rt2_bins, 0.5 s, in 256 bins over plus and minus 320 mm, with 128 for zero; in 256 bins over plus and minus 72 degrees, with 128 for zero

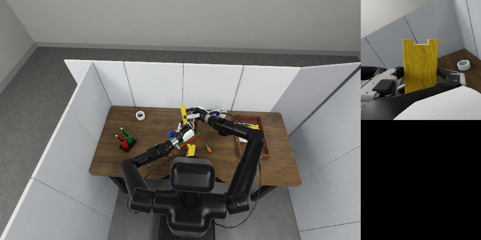R 549 12 261, -5 100 -5, 91 2 -41, 55, tips -6 102 187, -5 177 181, -14 122 115, -33 124 111, -52 127 109. L 515 13 225, 100 8 -1, 8 -99 13, 26, tips 9 120 180, 7 164 176, 17 124 115, 36 124 110, 55 128 108. Camera -186 30 1253, 57 1 -82, 1 -100 -1

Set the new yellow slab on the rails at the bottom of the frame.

0 128 128 128 128 129 128 239 128 128 128 128 128 128 128 128 128 128 128 128 128 128 128 128 128 128 128 128 128 143 128 126 129 128 130 129 128 128 128 128 128 128 128 128 128
